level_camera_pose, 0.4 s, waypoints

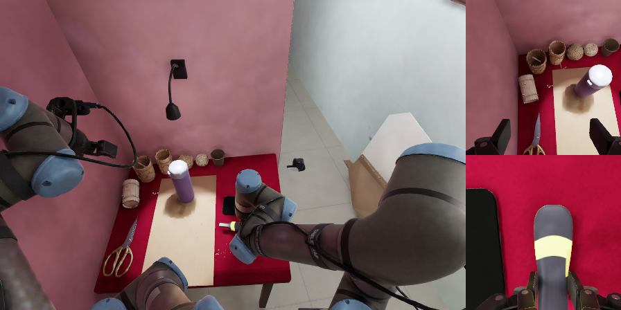R 25 899 439, 0 100 0, -11 0 -99, 37. L -390 503 464, -1 87 49, 100 2 0, 88. Camera 937, -2 74 67, 100 3 0
R506725360500600500489500401037 L402626366499587549600502500088

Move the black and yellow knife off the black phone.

R506729360500600500489500401000
